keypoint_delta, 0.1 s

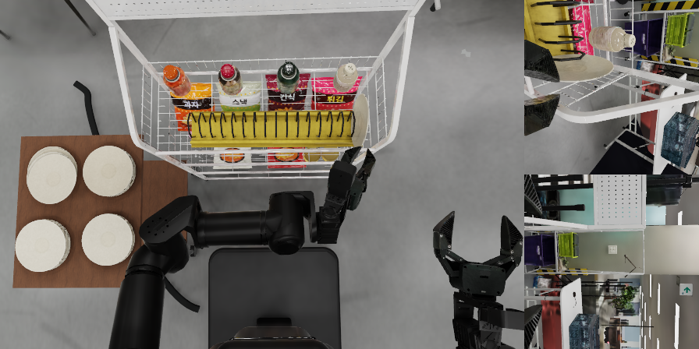R 400 733 10, 9 1 100, 100 0 -9, 94. L 222 920 147, 44 53 73, 90 -27 -35, 15. Camera 1097, -4 99 10, 100 4 0

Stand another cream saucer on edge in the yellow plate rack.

R500500500 L498499500507491501500497503
